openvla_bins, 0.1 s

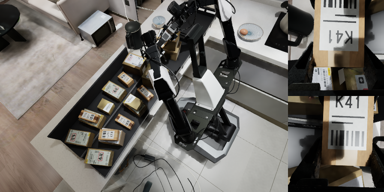R 119 -349 907, -60 62 51, -76 -64 -13, 56. L 81 -301 889, 17 -40 90, 77 63 13, 56. Camera 929, -11 -42 -90

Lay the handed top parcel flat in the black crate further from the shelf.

128 128 128 128 128 128 36 128 128 128 126 127 128 39
